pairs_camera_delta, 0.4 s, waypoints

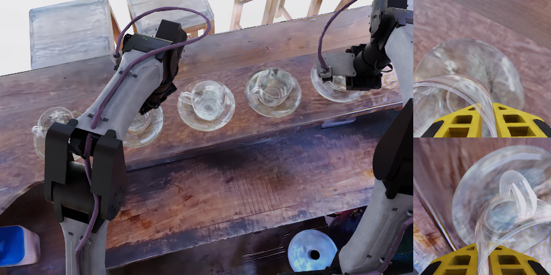R 341 -134 831, 1 23 97, 3 -97 23, 5. L -148 -84 820, -34 20 92, 73 -57 39, 8. Camera 940, 0 -36 -93

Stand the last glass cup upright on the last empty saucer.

R: position x=-2 y=-2 z=+13 rotation rx=+0.5 ry=+0.3 rz=+1.0 grip=-5 | L: position x=+1 y=+1 z=+5 rotation rx=-0.5 ry=-0.3 rz=+0.2 grip=+27
